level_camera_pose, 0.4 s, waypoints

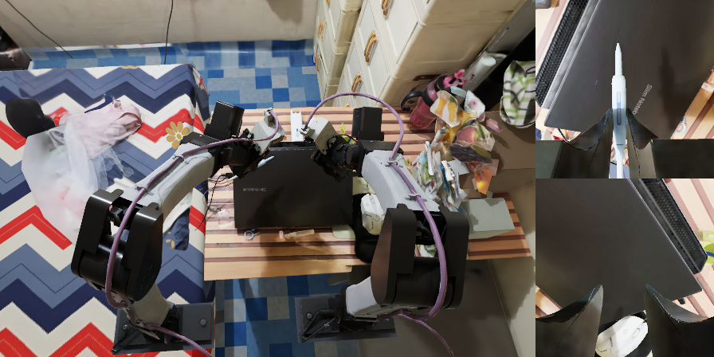R 170 751 347, -36 83 42, 58 -15 80, 38. L -34 744 342, 54 79 30, 50 -2 -87, 11. Camera 921, 0 93 38, 100 0 0
R542688337464583542558485580038 L492686335554579530550498413011

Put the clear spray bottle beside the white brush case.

R538690324455580539536476590029 L489681354543578546573500432000
